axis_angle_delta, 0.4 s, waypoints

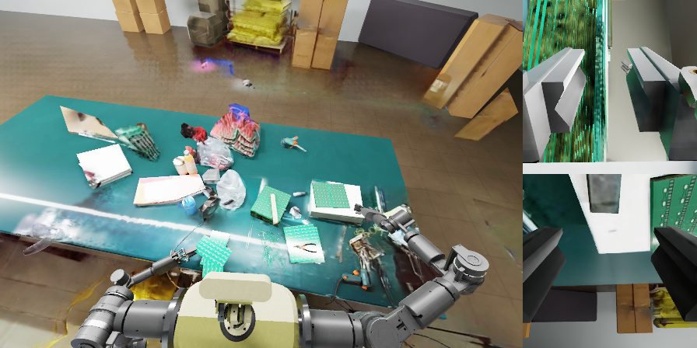R 611 -632 166, 71 -14 -69, 20 98 1, 54. L 344 300 76, 54 -84 -1, 1 0 100, 27. Camera -65 -49 1236, 64 1 -77, 5 -100 2

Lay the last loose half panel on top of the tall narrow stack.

right position: -0.2 0.2 -0.4; rotation: -0.66 0.58 -0.48 0.8; gripper: 5.6
left position: -0.1 0.1 0.0; rotation: -0.54 -0.81 -0.23 0.7; gripper: 4.6
